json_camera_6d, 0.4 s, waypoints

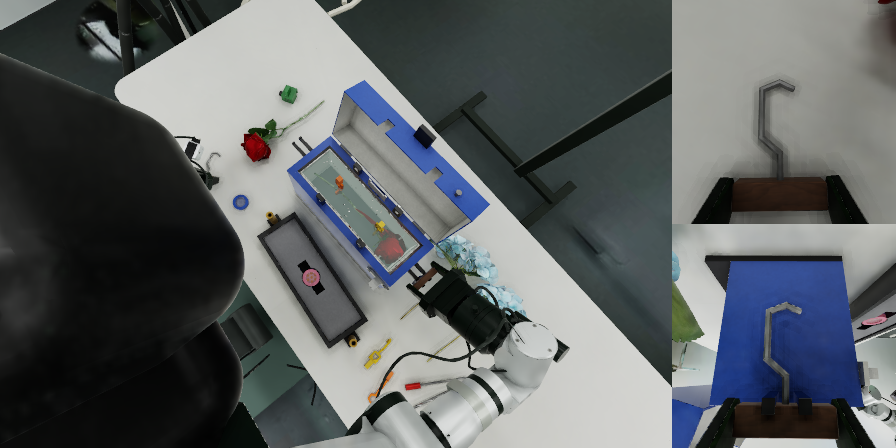R 198 121 703, -52 -45 73, -75 64 -14, 64. L -397 -140 931, 17 -25 95, 94 34 -8, 64. Camera 894, 0 -22 -98
{"right": {"position": [0.198, 0.121, 0.703], "rotation": [0.405, 0.619, 0.673, -0.753, 0.643, -0.138], "gripper": 0.064}, "left": {"position": [-0.397, -0.140, 0.931], "rotation": [0.301, -0.909, -0.289, 0.939, 0.336, -0.077], "gripper": 0.064}}

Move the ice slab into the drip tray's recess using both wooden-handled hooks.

{"right": {"position": [0.208, 0.131, 0.695], "rotation": [0.403, 0.624, 0.669, -0.757, 0.639, -0.140], "gripper": 0.053}, "left": {"position": [-0.397, -0.143, 0.920], "rotation": [0.295, -0.912, -0.285, 0.941, 0.329, -0.077], "gripper": 0.053}}
